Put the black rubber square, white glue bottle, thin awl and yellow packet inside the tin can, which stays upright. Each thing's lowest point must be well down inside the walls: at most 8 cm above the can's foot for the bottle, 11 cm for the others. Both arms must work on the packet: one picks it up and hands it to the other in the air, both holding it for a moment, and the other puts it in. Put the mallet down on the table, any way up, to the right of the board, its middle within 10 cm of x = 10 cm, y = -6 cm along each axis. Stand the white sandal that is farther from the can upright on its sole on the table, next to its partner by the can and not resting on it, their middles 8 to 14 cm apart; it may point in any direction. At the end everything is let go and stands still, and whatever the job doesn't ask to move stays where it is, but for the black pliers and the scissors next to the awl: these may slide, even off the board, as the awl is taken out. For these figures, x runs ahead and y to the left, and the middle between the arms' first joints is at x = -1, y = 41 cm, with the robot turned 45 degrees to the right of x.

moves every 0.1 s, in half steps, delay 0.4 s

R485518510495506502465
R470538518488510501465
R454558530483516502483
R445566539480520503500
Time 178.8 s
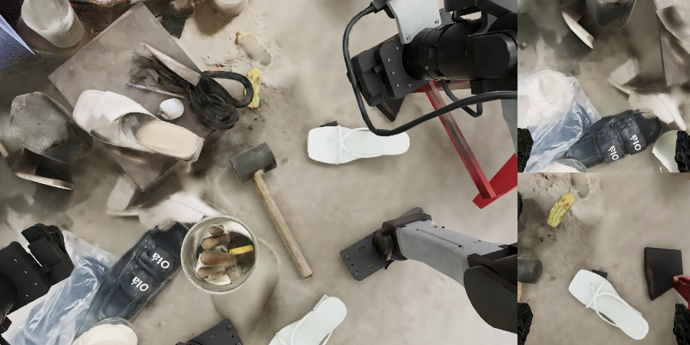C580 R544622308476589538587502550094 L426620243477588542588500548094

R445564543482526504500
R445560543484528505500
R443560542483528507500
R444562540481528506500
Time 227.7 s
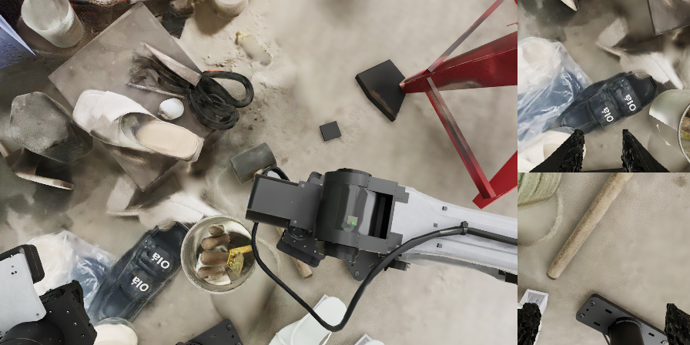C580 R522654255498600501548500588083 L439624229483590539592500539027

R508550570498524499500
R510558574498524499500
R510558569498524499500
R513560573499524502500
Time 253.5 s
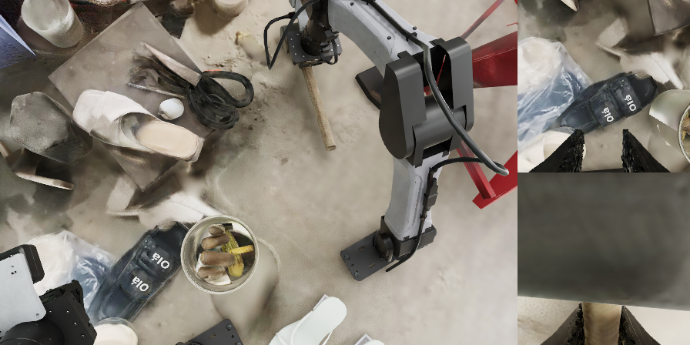C580 R527691341492600504597507525022 L439624229483590539592500539028

R491500513506500506490
R491500513506500506490
R491500513506500506490
R491500513506500506490
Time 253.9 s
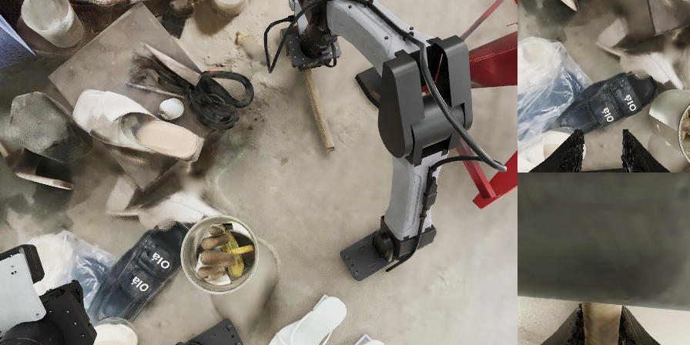C580 R527693341492600505597507525022 L439624229483590539592500539028

R491500513506500506490
R491500513506500506490
R491500513506500506490
R496498507
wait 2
R499496502501500503532
R499496502502500501532
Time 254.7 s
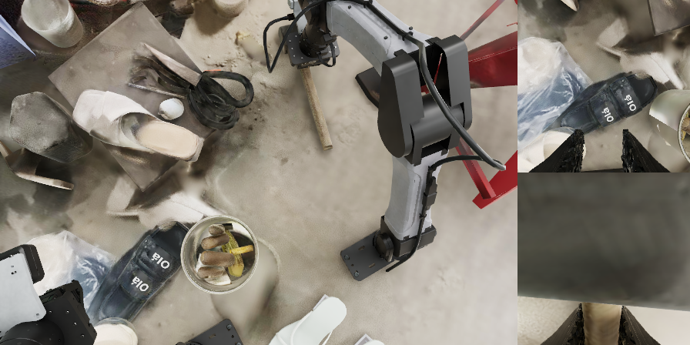C580 R526694342490599507596508525022 L439624229483590539592500539028

R500492500502500501526
R506488489
R509490484495502497500
R509490484493502496500
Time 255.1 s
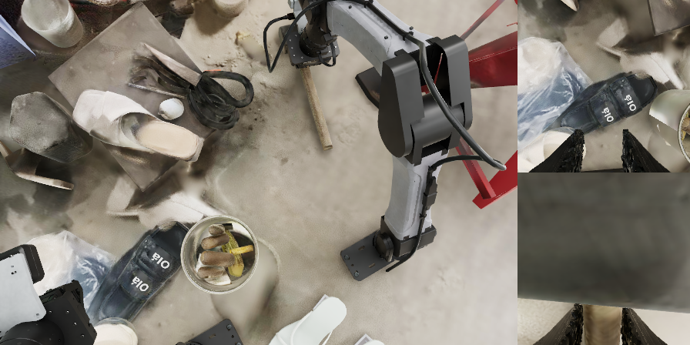C580 R525693343489599508596509525040 L439624229483590539592500539028

R509490484493502496500
R509490484493500496500
R509490484493500496500
R509490484493500496500
R507490488
R507490488
R505488491
R505490496
R503490499
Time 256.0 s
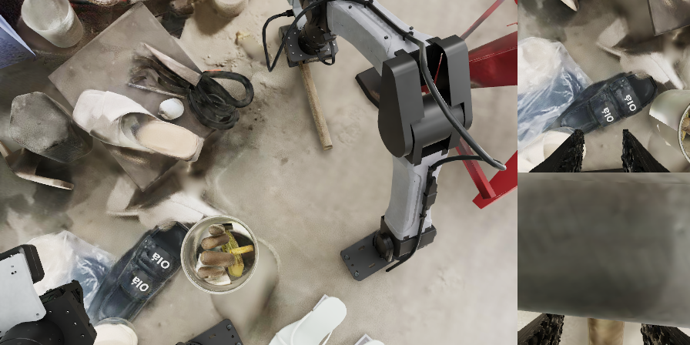C580 R525693344488599510596509526053 L439624229483590539592500539028

R502492501
R501492503
R500492504
R500494504
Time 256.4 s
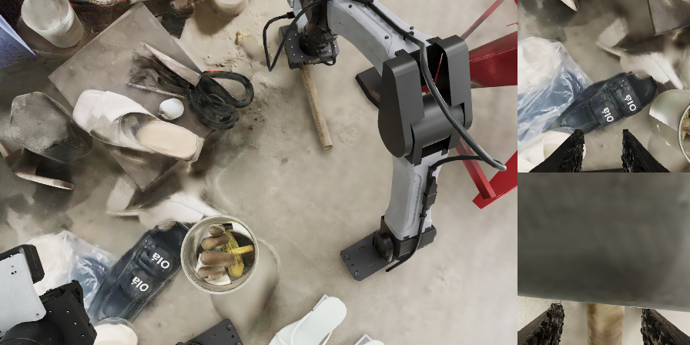C580 R526693343489599507596509525053 L439624229483590539592500539028

R500496504
hold
hold
hold
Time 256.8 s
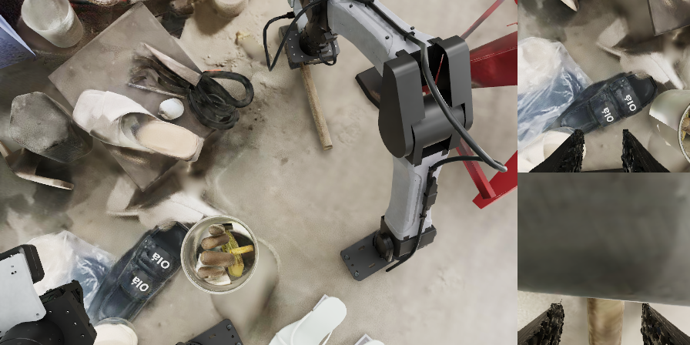C580 R526692343489599507596509525053 L439624229483590539592500539028

hold
R505474498
R507446495
R506406489502496501500
R501378485504492502500
R483376473504478502500
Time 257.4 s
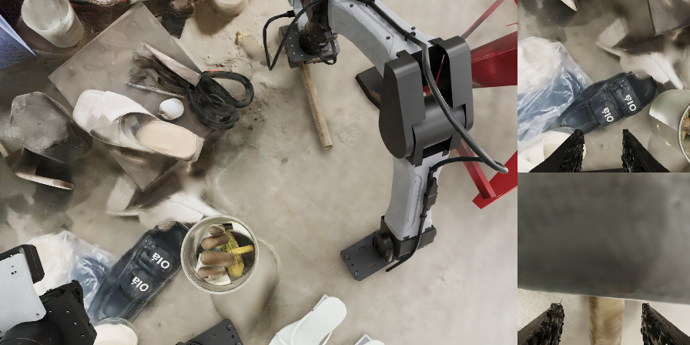C580 R525692343489599507596509525053 L439624229483590539592500539028

R466388461502468501500
R450408450500458500500
R431420442499448502500
R416432437501444503500
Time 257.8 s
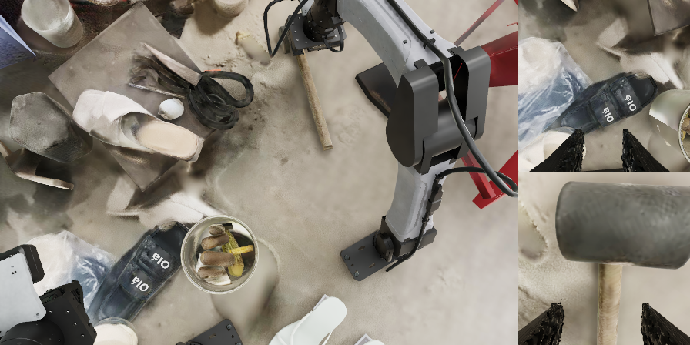C580 R525676344487598513596510527053 L439624229483590539592500539028

R412438436503444506500
R411456438503446506500
R412468439503450506500
R423478449503458506500
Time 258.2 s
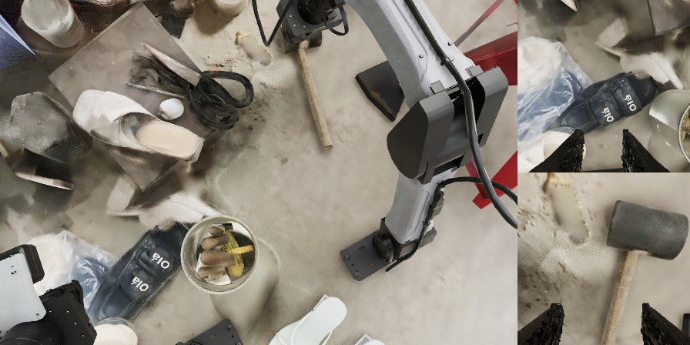C580 R518658342483597516589508545053 L439624229483590539592500539028

R422486451503460506500
R417490451505460507500
R416494453505462507500
R410498452504460509500
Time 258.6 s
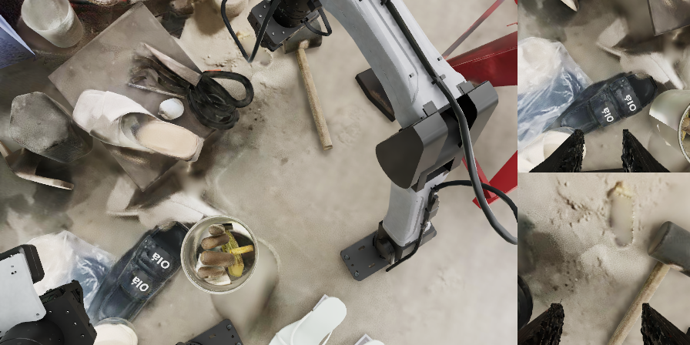C580 R505650334477596515575507566053 L439624229483590539592500539028

R408498452506460510500
R408502455506462510500
R404508455506460510500
R401510460506460510500
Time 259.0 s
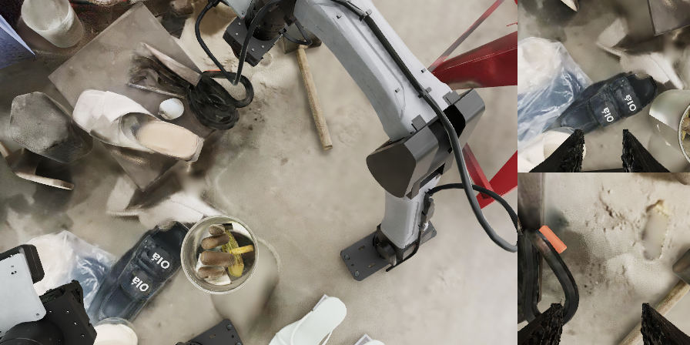C580 R495647327473595514561506579053 L439624229483590539592500539028

R402512467506464510500
R420524480503472506500
R430538483500476504500
R435540485499478502500
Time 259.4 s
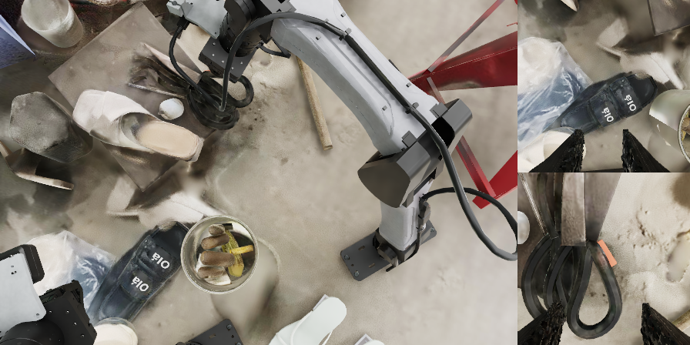C580 R484644319468594512546504589053 L439624229483590539592500539028

R432536486500478504500
R432534486500480504500
R441536487498482504500
R444536490498484504500
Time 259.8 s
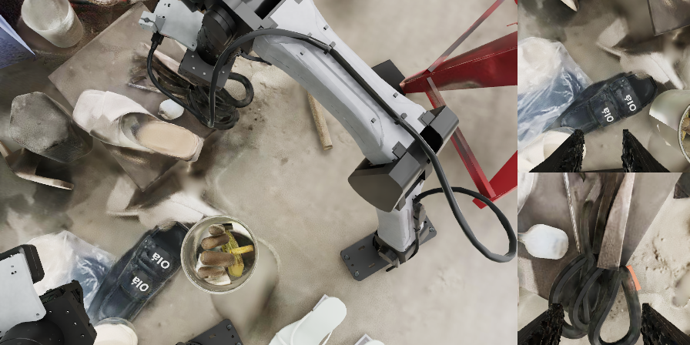C580 R476642315464593512534501594053 L439624229483590539592500539028

R447538492496486503500
R447538489496486503500
R448538488496486503500
R452538488495486502500
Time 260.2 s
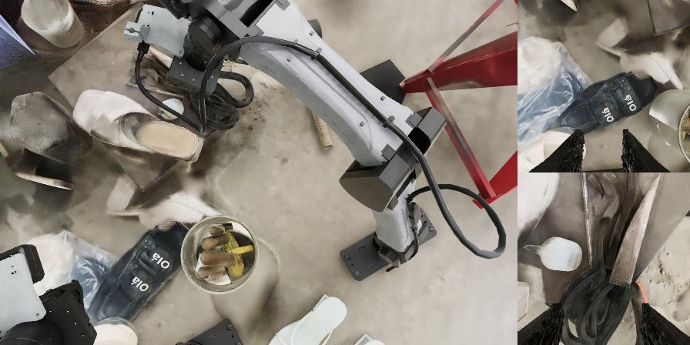C580 R471641313462592512528499596053 L439624229483590539592500539028

R457538491495488502500
R463540493495490502500
R468542492494492499500
R468544492494492499500
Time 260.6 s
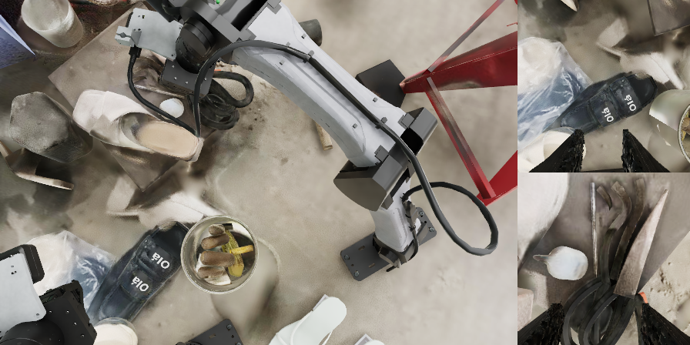C580 R468641312461591512524498597053 L439624229483590539592500539028

R468544492494492499500
R469544495494492499500
R472540496494494499500
R479530500
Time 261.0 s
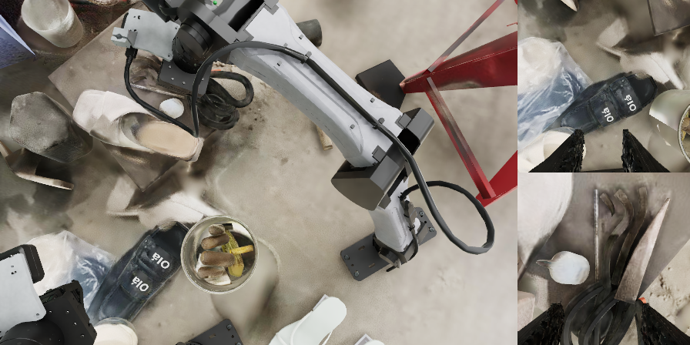C580 R467640312460591512523498597053 L439624229483590539592500539028

R488514501
R495500502
hold
hold
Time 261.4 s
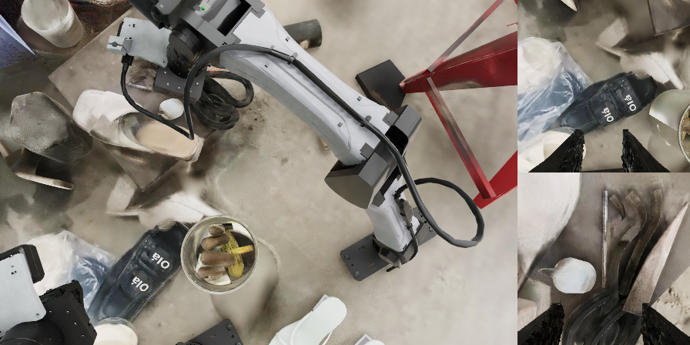C580 R464645311461592508520500598053 L439624229483590539592500539028

hold
hold
R483510507498500504460
R463522514493502508460
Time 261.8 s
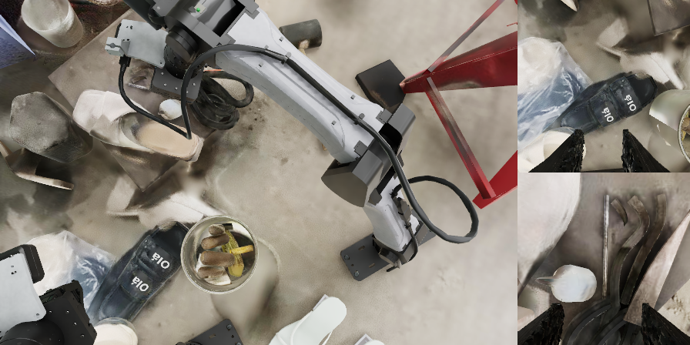C580 R463646311460591508519500598053 L439624229483590539592500539028

R465520515496502507466
R458518518494502511486
R459506517496504512500
R457498517497504514500
R468496512498504512500
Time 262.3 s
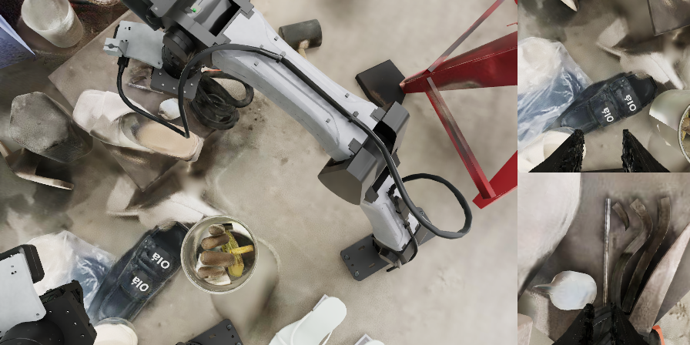C580 R461649312459591506519502598008 L439624229483590539592500539028

R475498509497504510500
R476496510497504510500
R475500512498506508500
R475502512496506507500
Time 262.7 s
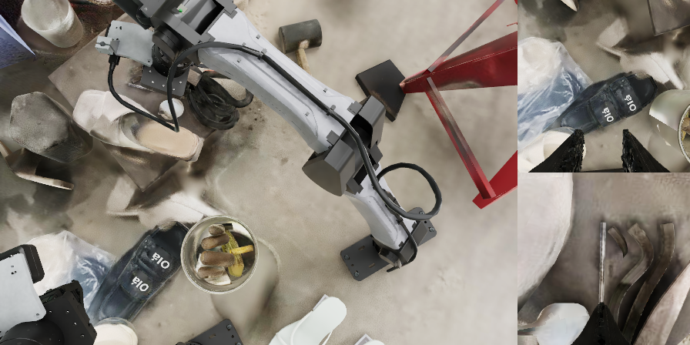C580 R455653314456590504518505598000 L439624229483590539592500539028

R477500513496506507500
R478498511496504507500
R484500505494504506500
R493500501494504503500
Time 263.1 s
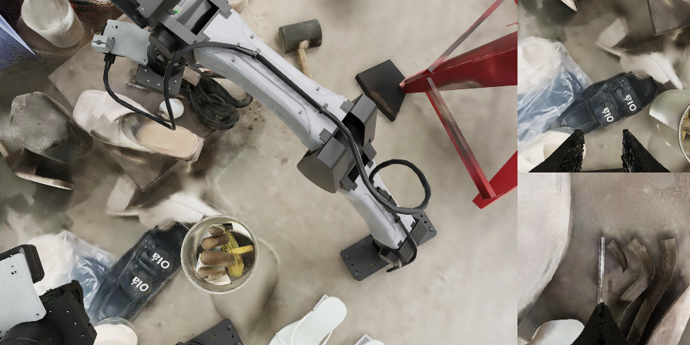C580 R453654315454589503518507598000 L439624229483590539592500539028

R500498500495506502500
R500496500497506501500
hold
hold
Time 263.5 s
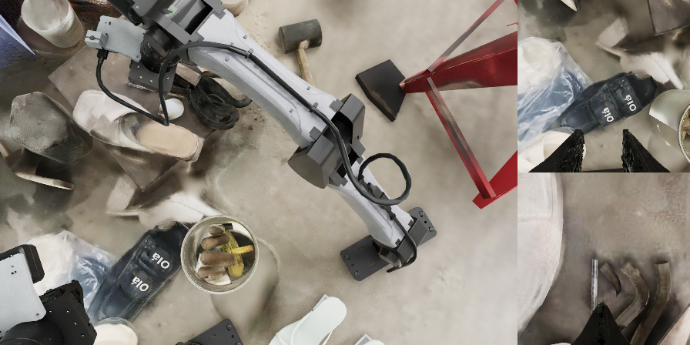C580 R449655317451587502518507598000 L439624229483590539592500539028

hold
hold
hold
hold
